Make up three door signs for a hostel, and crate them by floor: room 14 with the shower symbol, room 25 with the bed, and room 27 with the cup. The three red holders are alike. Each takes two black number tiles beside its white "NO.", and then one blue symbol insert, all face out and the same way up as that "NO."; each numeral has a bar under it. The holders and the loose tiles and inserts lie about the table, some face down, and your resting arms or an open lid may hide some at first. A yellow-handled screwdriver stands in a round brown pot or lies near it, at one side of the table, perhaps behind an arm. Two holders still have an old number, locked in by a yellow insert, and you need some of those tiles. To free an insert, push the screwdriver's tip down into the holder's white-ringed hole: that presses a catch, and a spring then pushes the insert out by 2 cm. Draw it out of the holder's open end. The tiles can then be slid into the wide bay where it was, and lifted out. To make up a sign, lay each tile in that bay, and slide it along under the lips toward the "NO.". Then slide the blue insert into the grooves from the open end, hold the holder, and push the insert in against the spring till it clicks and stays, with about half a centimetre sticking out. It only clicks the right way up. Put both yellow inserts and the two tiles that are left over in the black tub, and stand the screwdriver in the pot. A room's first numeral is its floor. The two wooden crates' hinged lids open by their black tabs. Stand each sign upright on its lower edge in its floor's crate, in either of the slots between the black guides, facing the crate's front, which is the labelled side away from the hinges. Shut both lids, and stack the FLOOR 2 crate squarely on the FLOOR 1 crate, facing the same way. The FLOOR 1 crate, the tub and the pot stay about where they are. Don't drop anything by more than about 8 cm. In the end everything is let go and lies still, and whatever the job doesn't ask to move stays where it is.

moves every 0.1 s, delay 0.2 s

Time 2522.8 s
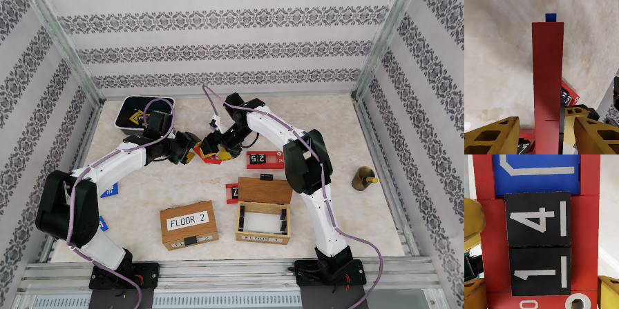C556 R477694373431567474560574532070 L466690380552573544552431551036

L476477477495500501500
L484479487497500501508
L490485494497499501508
L493490500498499501500
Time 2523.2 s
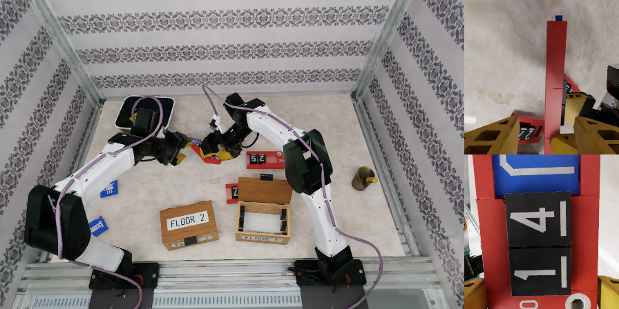C556 R477694373431567474560574532070 L458682374551574544552433553040

L494492502
L494497501
L498503500
L501509500
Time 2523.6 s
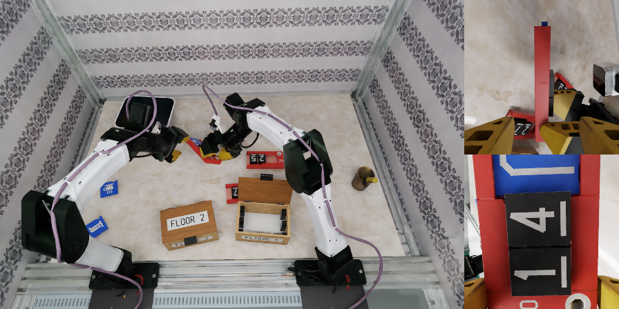C556 R477694373431567474559574532070 L457677375550574545552433552044

L504512501
L505513502
L506515504498500500500
L506515505
L506514504
